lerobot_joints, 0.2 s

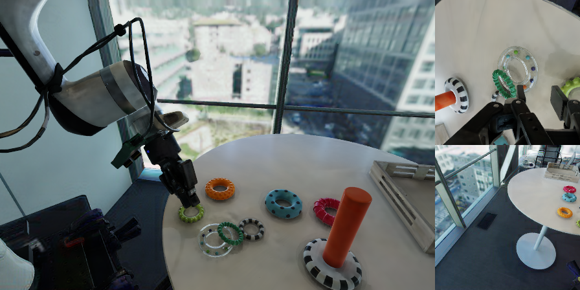R joints 6 2 -3 -155 -69 137 56, 387 -94 76, 10 -63 -77, -12 76 -64, 35. Camera 203 -437 432, 54 70 -47, 79 -61 0
{"j1.pos": 5.6, "j2.pos": 1.7, "j3.pos": -3.0, "j4.pos": -155.1, "j5.pos": -69.5, "j6.pos": 137.3, "j7.pos": 56.1, "grip.pos": 39}

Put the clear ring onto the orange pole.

{"j1.pos": 4.9, "j2.pos": 4.1, "j3.pos": -3.7, "j4.pos": -154.1, "j5.pos": -72.0, "j6.pos": 138.4, "j7.pos": 57.8, "grip.pos": 39}
